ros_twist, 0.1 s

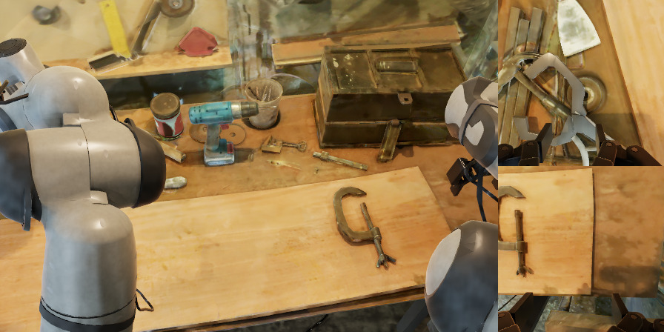R 544 -398 245, 0 0 -100, 33 -94 0, 88. L 554 551 127, 0 0 -100, -100 0 0, 52. Camera -77 -32 1058, 59 10 -80, 18 -98 0

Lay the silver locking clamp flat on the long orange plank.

right_twist: {linear: {x: 0.000, y: 0.000, z: 0.000}, angular: {x: 0.00, y: 0.00, z: 0.00}}
right_gripper: {position: 0.088}
left_twist: {linear: {x: -0.001, y: 0.012, z: -0.077}, angular: {x: 0.00, y: 0.00, z: 0.00}}
left_gripper: {position: 0.052}
